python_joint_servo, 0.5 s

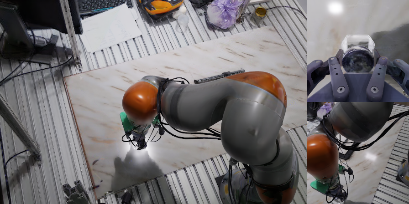R joints 57 32 -13 -101 9 49 132, 344 368 60, 0 0 -100, -100 2 0, 60. Camera -84 563 1339, 40 -22 -89, -32 -94 9
arm.servo_j([1.000, 0.553, -0.234, -1.762, 0.164, 0.847, 2.296])
arm.gripper.move(0.060)

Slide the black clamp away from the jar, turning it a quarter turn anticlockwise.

arm.servo_j([0.945, 0.477, -0.252, -1.878, 0.160, 0.811, 2.215])
arm.gripper.move(0.089)
